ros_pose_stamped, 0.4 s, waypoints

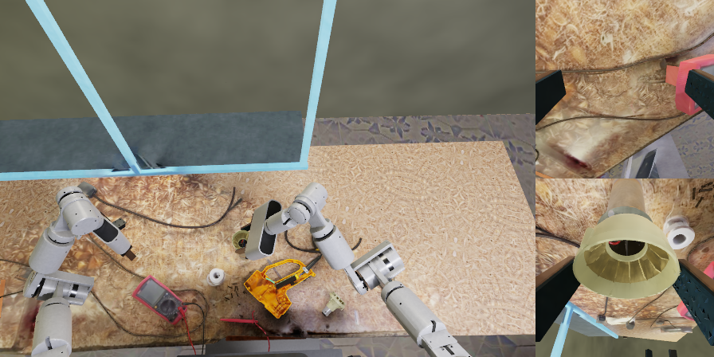R 433 51 168, 11 49 -87, -97 23 0, 66. L 417 422 189, -5 -3 -100, -63 -78 5, 94. Camera 36 -11 1274, 49 -2 -87, -4 -100 0
right_pose: {position: {x: 0.4326, y: 0.0513, z: 0.1681}, orientation: {x: -0.601, y: 0.756, z: 0.162, w: 0.202}}
right_gripper: {position: 0.0664}
left_pose: {position: {x: 0.4166, y: 0.4220, z: 0.1894}, orientation: {x: 0.943, y: -0.332, z: -0.017, w: 0.023}}
left_gripper: {position: 0.0940}

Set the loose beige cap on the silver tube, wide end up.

right_pose: {position: {x: 0.4321, y: 0.0519, z: 0.1632}, orientation: {x: -0.601, y: 0.756, z: 0.163, w: 0.202}}
right_gripper: {position: 0.0878}
left_pose: {position: {x: 0.4167, y: 0.4220, z: 0.1896}, orientation: {x: 0.943, y: -0.332, z: -0.016, w: 0.023}}
